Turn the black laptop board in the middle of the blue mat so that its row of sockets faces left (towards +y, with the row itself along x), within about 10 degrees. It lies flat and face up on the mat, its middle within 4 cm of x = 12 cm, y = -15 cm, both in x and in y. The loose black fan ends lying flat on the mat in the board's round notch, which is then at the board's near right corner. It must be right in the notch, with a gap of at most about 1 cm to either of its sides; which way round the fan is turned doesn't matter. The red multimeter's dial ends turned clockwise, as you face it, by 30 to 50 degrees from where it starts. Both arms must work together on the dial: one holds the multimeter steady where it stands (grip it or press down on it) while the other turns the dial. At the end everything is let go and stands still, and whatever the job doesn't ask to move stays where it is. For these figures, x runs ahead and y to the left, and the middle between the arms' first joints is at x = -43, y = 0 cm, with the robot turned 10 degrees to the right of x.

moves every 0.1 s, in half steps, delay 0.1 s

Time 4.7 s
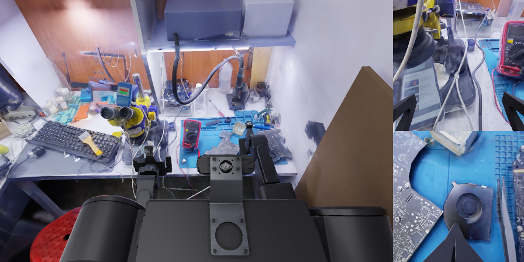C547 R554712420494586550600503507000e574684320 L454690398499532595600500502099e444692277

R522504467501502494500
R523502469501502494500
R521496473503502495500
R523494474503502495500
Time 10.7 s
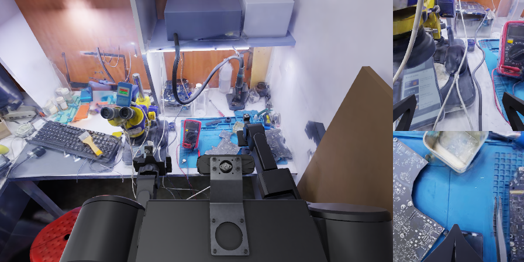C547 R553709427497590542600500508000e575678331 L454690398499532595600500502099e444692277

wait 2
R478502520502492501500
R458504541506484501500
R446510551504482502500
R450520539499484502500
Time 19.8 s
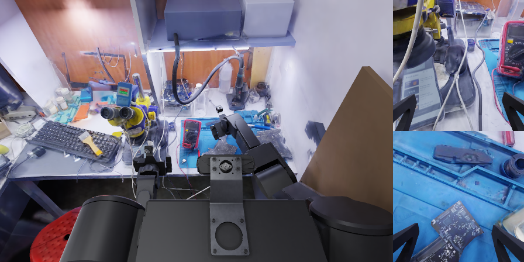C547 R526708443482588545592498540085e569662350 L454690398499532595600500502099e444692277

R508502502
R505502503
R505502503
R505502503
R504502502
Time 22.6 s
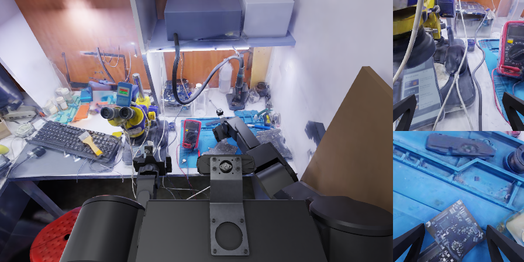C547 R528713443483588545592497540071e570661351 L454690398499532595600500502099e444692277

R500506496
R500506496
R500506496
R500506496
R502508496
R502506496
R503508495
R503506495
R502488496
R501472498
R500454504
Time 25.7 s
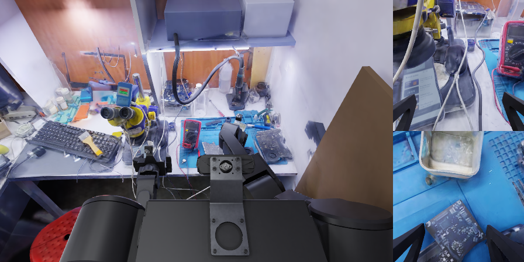C547 R543713432523588540590495457071e560669344 L454690398499532595600500502099e444692277

R505478521
R506478519
R504478518
R504478518
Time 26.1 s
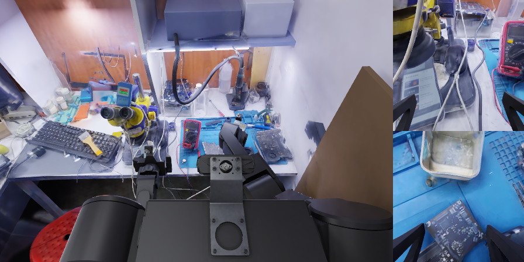C547 R543713432524588541590495458071e560669345 L454690398499532595600500502099e444692277

R504478518
R505478516
R505484512
R504494505
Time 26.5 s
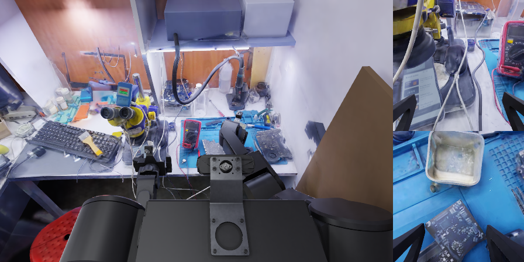C547 R543710434523588542590496457071e560668346 L454690398499532595600500502099e444692277

R504498502
hold
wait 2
R500504500
R500508500
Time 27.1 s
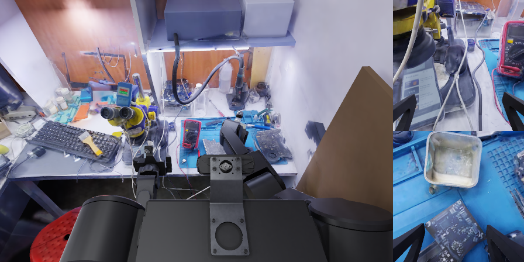C547 R543710435523588542590497457071e560667346 L454690398499532595600500502099e444692277

R498512499
R499518497
R496518495
R494518494e503494506
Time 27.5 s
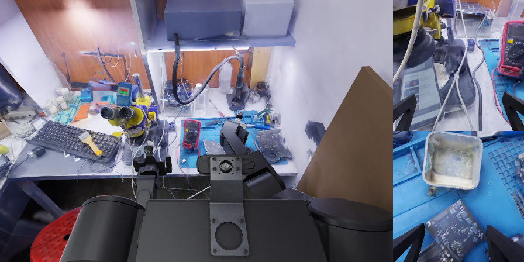C547 R544711435524587543590496458063e560667346 L454690398499532595600500502099e444692277

R494516494497500501495e503494506
R505512496497498494500
R506512492497500496530
R506512494497500496530
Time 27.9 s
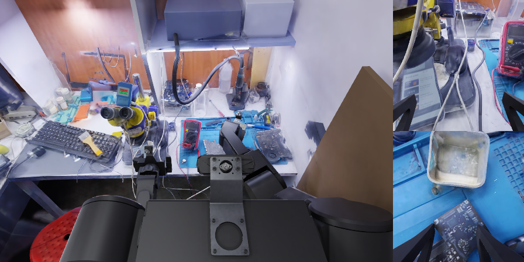C547 R542712435522588543590498457055e561666347 L454690398499532595600500502099e444692277

R506512494497500496517
R506512494
R506510494
R504510493
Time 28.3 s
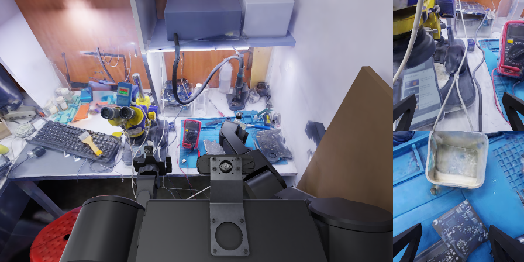C547 R543712435522588542590498457078e561666347 L454690398499532595600500502099e444692277

R503508495
R502506496
R502506496
R502506496
R502506496
R502506496
R502506496
R502506496
R502506496
R502488496
R502470496
R505464496504494502492
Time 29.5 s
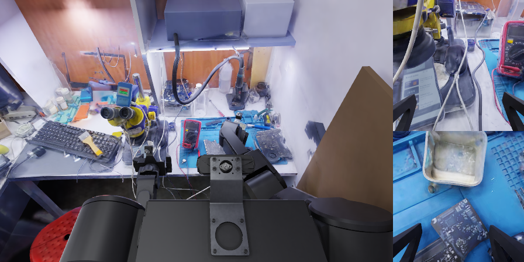C547 R543713434524589540590495457078e561666347 L454690398499532595600500502099e444692277

R505464498508488502492
R504472493510488503500
R497476494508488502500
R494474494507488504500e532504492
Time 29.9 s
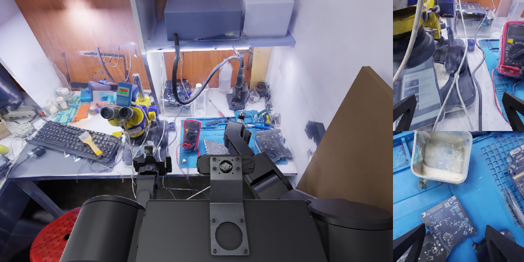C547 R547711431522589540592495462069e567668345 L454690398499532595600500502099e444692277

R496470498507490504500e532502494
R499470497507490504500
R492476498507490504500
R485482499507492504500
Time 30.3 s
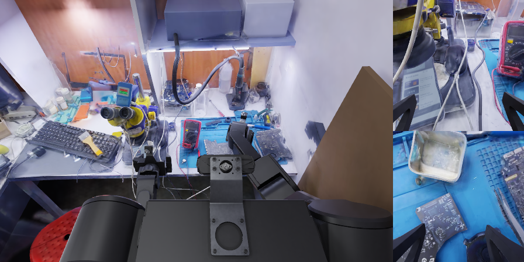C547 R549709430519588542594495467069e572669343 L454690398499532595600500502099e444692277

R486484501505496503500
R485484503504498505500
R486484504504498505500
R486482504505498503500
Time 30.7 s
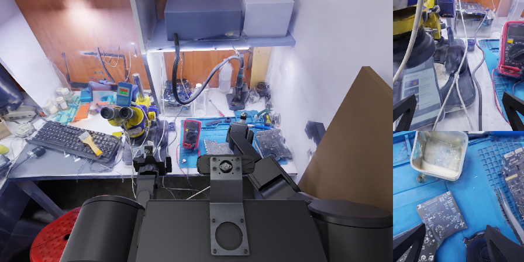C547 R548708430519588543595495468069e573670342 L454690398499532595600500502099e444692277

R489486503
R490492502
R493498501
R494498499
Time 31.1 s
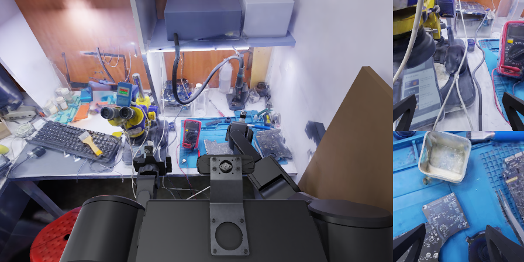C547 R547707430518588545595497469069e573670342 L454690398499532595600500502099e444692277

R494498499
R496500500
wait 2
R496502498499498502500e500502496
R493502496500492504500e501510489
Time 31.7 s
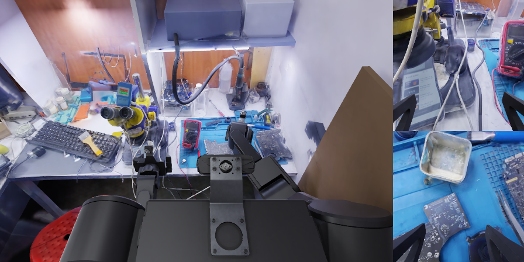C547 R547706430517587545595497469069e573670342 L454690398499532595600500502099e444692277

R492500494501486507500e501520476
R497496489500482509500e500530466
R505490487502480508500e500534457
R507488483504480509500e497536451
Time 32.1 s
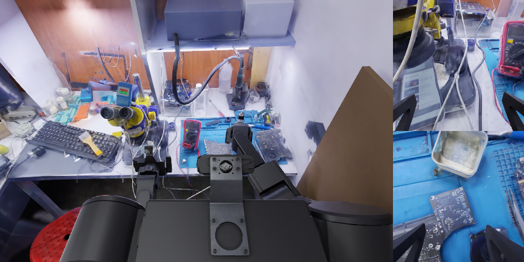C547 R545707428508588546599500483069e573674337 L454690398499532595600500502099e444692277

R515488476505480507500e495538445
R521488473506480506500e491538443
R528488469506482501500e489534444
R532488469504488500500e488528451
